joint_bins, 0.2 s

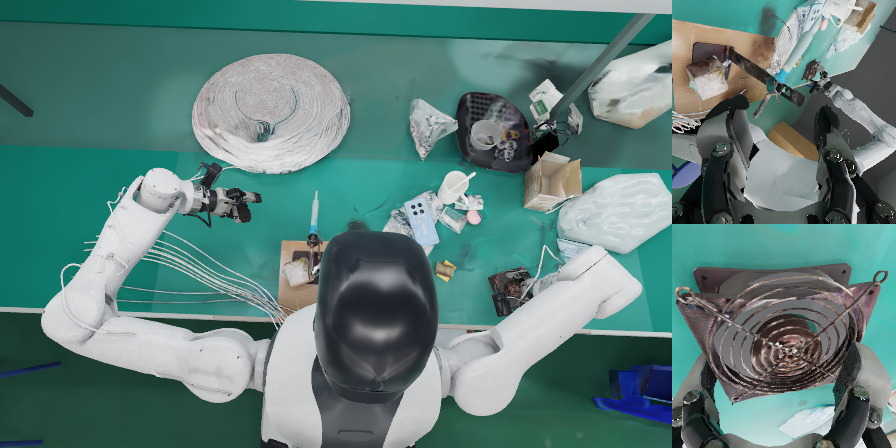R joints -137 46 56 -98 -64 11 -16, 243 -542 32, 17 5 -98, 94 28 18, 108. L joints -24 -10 27 -97 -67 18 -60, 399 269 293, 15 -77 -62, 39 -53 75, 52. Camera 20 40 1330, 31 0 -95, 4 -100 1

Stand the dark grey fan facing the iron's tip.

131 129 125 126 127 130 129 203 128 128 128 128 128 128 128 111
